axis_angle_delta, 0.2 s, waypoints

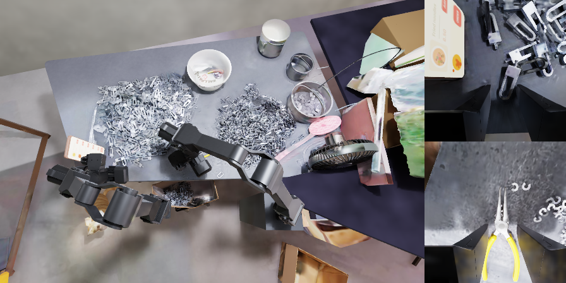R 202 118 19, -1 -2 -100, 84 55 -2, 30. L 146 443 15, 43 -1 -90, 2 -100 2, 28. Camera -1 49 860, 30 0 -95, 1 -100 1

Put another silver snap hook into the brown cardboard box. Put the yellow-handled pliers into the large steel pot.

right position: 0.0 0.0 -0.2; rotation: -0.47 0.13 0.87 0.1; gripper: 2.9
left position: 0.0 -0.1 0.1; rotation: 0.06 0.71 0.71 0.8; gripper: 0.0
